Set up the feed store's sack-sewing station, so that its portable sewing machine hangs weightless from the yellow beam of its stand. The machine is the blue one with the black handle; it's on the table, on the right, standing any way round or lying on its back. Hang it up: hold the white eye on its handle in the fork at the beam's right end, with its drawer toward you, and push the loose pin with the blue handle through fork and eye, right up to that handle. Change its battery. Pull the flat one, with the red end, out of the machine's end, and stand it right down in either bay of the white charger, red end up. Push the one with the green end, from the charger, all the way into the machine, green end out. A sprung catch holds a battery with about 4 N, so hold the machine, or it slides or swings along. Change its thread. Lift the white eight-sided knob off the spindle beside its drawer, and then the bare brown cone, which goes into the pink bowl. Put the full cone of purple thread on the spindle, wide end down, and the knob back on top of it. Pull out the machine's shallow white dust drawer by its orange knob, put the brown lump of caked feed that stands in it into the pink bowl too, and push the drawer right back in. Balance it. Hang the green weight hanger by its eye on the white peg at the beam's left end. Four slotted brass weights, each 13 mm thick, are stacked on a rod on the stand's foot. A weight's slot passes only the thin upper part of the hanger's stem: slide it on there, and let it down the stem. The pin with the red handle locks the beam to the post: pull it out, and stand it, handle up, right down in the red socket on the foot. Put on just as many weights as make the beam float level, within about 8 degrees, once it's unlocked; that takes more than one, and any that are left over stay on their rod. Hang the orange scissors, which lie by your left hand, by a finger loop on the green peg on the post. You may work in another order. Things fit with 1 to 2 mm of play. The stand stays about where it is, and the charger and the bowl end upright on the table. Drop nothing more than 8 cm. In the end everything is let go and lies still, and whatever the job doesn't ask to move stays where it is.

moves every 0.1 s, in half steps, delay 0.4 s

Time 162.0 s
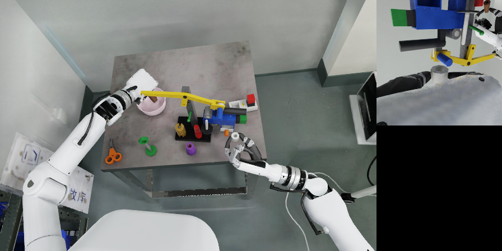C562 R510686332462497592408499462021e577690238 L433705392495596526570485570016e382663292

hold
hold
hold
L502514500
L502530500
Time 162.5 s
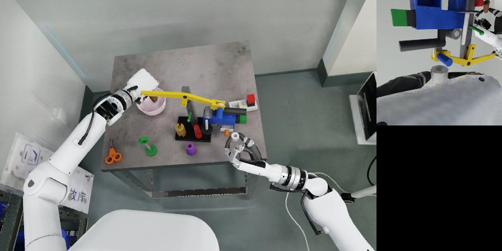C562 R510686332462497592408499462021e577690238 L433705392495596526570485570016e383664292

L498540498
L496534498
L496528500
L496520500
L498518500
L498516500
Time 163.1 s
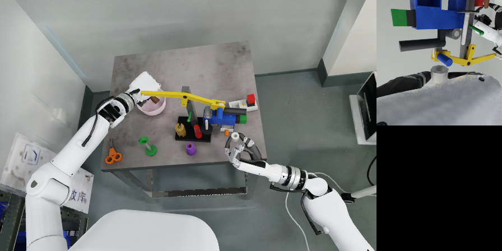C562 R510686332462497592408499462021e577690238 L434709392496596526571485569016e383666292

L498518500
L496518500
L496516500
L496510500
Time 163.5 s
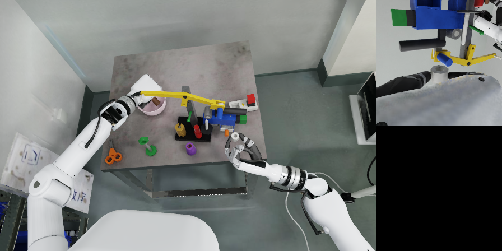C562 R510686332462497592408499462021e577690238 L434713392496596526571485569016e384667292

L498506500
hold
L496502500
L496502500
